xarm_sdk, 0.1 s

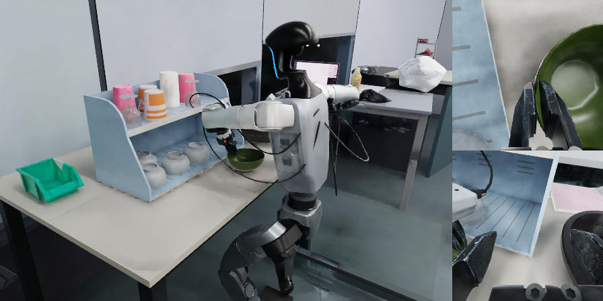R 246 -225 141, 95 22 -23, 24 -96 10, 83. L 258 -83 44, -20 -39 -90, -97 20 13, 4. Camera -343 922 528, 49 -78 -37, -85 -53 0
right.set_servo_cartesian([245.6, -224.9, 140.8, 156.7, -75.4, 36.8])
right.set_gripper_position(849)
left.set_servo_cartesian([257.8, -83.0, 43.6, 172.0, -24.6, -98.1])
left.set_gripper_position(44)

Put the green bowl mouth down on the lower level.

right.set_servo_cartesian([245.7, -224.7, 141.1, 156.6, -75.4, 36.9])
right.set_gripper_position(846)
left.set_servo_cartesian([255.9, -82.5, 50.5, 171.6, -24.5, -97.7])
left.set_gripper_position(0)
